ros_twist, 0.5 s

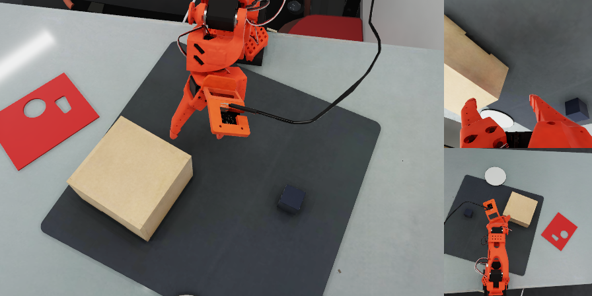R 209 -10 87, 48 -1 -88, -36 91 -20, 56. Camera 419 45 514, -40 -7 -91, -16 99 -1

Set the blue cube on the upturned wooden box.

twist: {linear: {x: 0.029, y: 0.087, z: -0.009}, angular: {x: -0.15, y: 0.21, z: 0.66}}
gripper: {position: 0.055}
